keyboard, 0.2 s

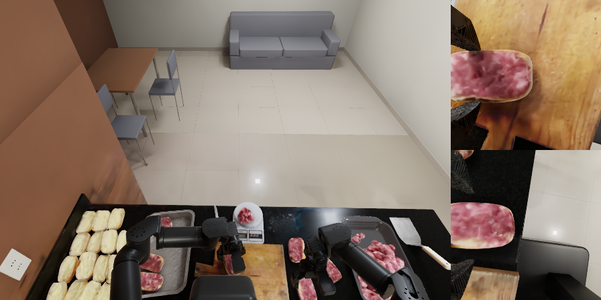R 337 1130 285, 4 97 -26, -99 0 -12, 88. L 14 1142 416, 0 100 0, -97 0 -23, 69. Camera 1188, -1 71 70, 100 1 0

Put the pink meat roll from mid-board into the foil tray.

L> r11 x4
